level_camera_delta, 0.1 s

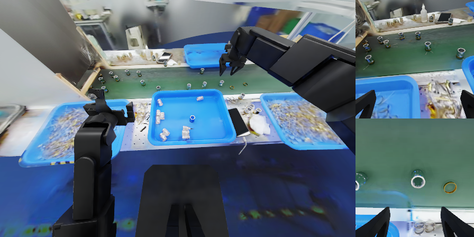R 267 353 491, 0 100 1, 100 0 7, 59. L -239 313 249, -9 32 94, 99 13 5, 99. Base. Camera 442, 0 87 50, 100 0 0

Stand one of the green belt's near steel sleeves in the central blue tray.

R502501503501499500501 L500500500
